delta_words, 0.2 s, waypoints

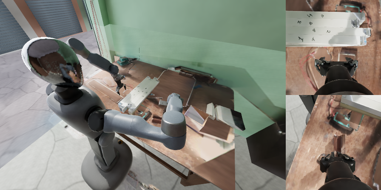R 178 822 472, -14 99 2, 21 1 98, 16. L -236 827 843, 18 98 -11, -54 1 -84, 103. Camera 874, 0 72 70, 100 0 0

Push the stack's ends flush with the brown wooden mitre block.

R left 3 up 22 away 4 tipaway 0 close 16 L right 0 tipaway 0
